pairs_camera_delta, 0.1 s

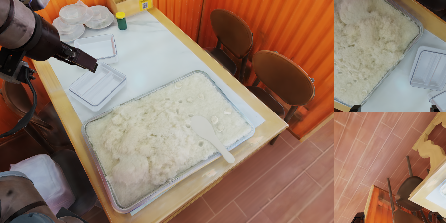R 447 152 341, 22 11 97, -91 -34 25, 88. L -214 -120 520, 19 11 98, -91 -36 22, 87. Camera 795, 0 -54 -84

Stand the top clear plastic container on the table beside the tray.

L: position x=+3 y=-7 z=+13 rotation rx=-0.6 ry=-0.9 rz=+1.0
